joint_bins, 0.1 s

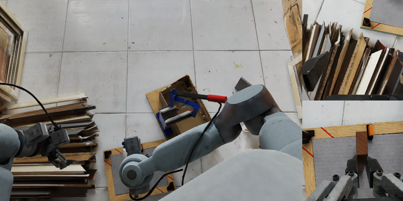R joints -27 69 -65 92 112 17 75, 312 -30 71, 27 -11 -96, -34 -94 1, 12. L joints 29 -48 20 -81 10 15 72, 437 149 181, -5 -42 -91, -99 12 0, 101. Camera 105 27 1190, 32 -18 -93, -50 -87 0

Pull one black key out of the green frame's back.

130 130 126 126 132 131 129 0 128 128 128 128 128 128 128 255
